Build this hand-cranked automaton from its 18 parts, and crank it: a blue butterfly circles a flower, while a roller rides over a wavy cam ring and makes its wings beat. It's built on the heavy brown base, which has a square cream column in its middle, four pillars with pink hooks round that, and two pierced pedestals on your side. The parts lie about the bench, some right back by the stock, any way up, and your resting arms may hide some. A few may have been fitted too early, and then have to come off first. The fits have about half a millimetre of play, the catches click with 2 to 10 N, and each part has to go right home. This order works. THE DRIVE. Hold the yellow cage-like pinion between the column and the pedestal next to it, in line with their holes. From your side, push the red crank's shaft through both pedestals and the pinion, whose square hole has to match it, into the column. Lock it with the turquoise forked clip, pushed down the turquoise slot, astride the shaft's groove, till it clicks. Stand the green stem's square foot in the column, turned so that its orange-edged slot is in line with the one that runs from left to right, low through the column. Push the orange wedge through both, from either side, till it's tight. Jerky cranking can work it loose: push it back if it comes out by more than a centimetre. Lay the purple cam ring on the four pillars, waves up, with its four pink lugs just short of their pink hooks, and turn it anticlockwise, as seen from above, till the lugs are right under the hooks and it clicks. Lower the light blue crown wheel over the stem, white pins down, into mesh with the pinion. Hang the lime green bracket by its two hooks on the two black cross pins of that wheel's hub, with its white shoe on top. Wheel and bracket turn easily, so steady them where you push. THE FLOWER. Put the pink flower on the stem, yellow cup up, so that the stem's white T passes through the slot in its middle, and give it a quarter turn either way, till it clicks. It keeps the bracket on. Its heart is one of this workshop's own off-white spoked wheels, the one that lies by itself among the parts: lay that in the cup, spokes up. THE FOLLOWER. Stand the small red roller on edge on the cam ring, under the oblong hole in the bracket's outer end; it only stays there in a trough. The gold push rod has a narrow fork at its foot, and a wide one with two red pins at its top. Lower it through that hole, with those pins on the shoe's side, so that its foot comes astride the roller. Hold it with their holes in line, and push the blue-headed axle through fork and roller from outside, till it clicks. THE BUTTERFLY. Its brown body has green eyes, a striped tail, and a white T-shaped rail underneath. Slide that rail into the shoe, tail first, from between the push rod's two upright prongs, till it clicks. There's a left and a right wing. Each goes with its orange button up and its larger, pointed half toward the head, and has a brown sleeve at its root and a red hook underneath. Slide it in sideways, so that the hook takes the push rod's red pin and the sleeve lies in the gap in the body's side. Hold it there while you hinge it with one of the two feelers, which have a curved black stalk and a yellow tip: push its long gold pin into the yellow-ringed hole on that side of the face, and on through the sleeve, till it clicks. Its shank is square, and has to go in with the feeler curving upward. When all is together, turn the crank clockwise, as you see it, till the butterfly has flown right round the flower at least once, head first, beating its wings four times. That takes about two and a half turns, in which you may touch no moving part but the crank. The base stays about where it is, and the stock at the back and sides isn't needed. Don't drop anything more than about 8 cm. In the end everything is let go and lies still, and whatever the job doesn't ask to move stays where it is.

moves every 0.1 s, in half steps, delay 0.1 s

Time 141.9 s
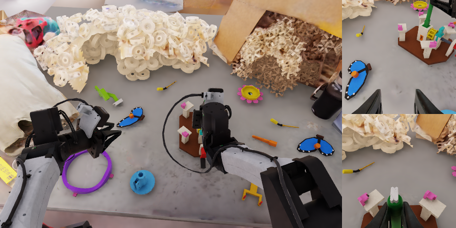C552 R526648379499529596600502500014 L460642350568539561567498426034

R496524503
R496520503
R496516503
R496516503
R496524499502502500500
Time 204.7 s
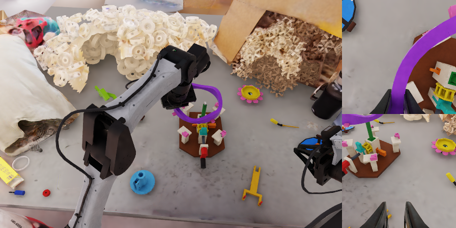C552 R584641329449541576583501555019 L504652377492594534597499525013

L532550509
L524538512504500501490
L520532511
L518528511
L513520508
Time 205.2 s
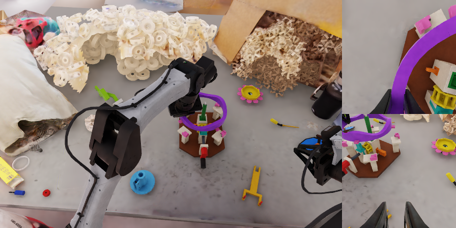C552 R584641329449541576583501555019 L508660377492594533597500524013

L510520509
L506518509
L506518509
L506518509
L506516511
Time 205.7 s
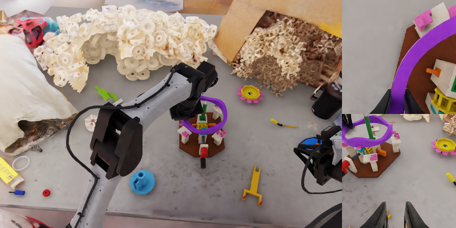C552 R584641329449541576583501555019 L509664377492594533597500524013

L506514509
L506508509
L506502509
L506500509
L503500508
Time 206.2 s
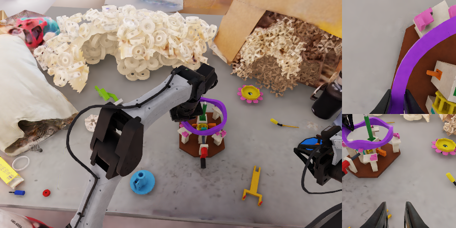C552 R584641329449541576583501555019 L509666377492594533597500524013

L503500508
L503502506
L503502506
L503500504
L501498504
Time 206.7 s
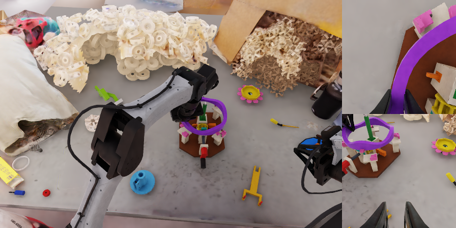C552 R584641329449541576583501555019 L509666377491593534597501525013

L503494504
L503494504
L502494502
hold
hold
